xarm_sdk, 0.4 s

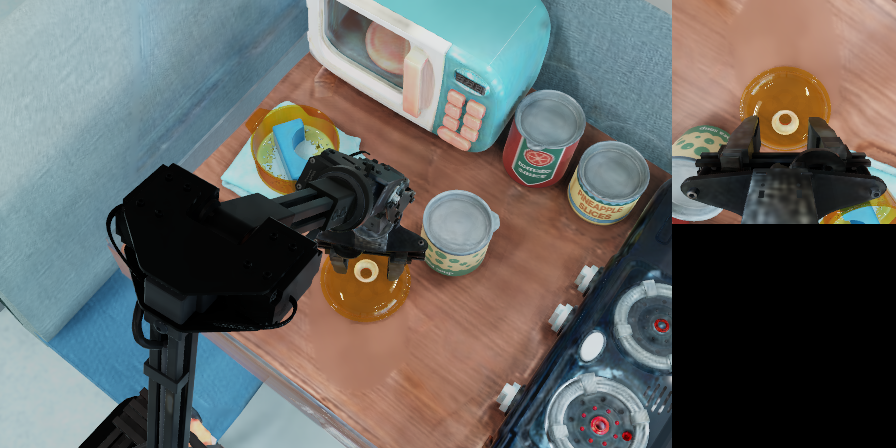R 290 47 46, 1 1 -100, -55 84 0, 40. Camera 7 -158 900, 31 27 -91, 65 -76 0
arm.set_servo_cartesian([290.0, 47.1, 46.2, -179.9, 0.8, -146.6])
arm.set_gripper_position(612)

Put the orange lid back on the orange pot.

arm.set_servo_cartesian([287.8, 48.1, 28.2, -179.9, 0.4, -145.8])
arm.set_gripper_position(583)
